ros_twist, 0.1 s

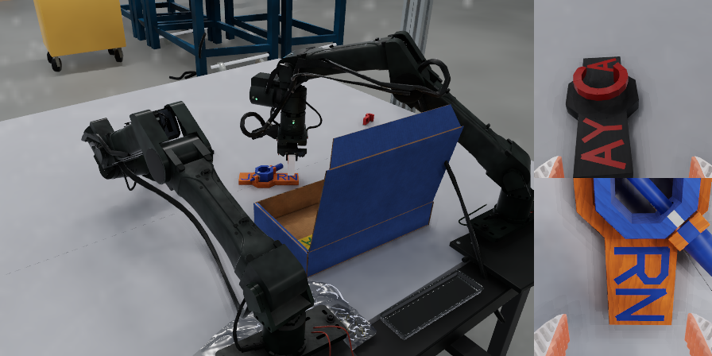R 417 -32 50, -3 4 -100, 80 -59 -4, 60. L 598 199 54, 32 -89 -34, -94 -34 -1, 63. Camera -404 589 625, 71 -48 -51, -56 -83 0

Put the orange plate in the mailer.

right_twist: {linear: {x: 0.002, y: -0.003, z: 0.007}, angular: {x: 0.00, y: 0.00, z: 0.00}}
right_gripper: {position: 0.060}
left_twist: {linear: {x: 0.002, y: -0.004, z: 0.003}, angular: {x: 0.00, y: 0.00, z: 0.00}}
left_gripper: {position: 0.062}
